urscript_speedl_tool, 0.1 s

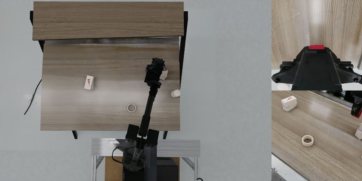R 78 1050 157, -1 100 0, 3 0 100, 28. Camera 1150, 0 100 7, 100 0 0

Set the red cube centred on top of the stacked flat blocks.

speedl(in_tool([0.133, -0.032, -0.005, 0.05, 0.07, 0.32]), a=5)
rq_move(255)
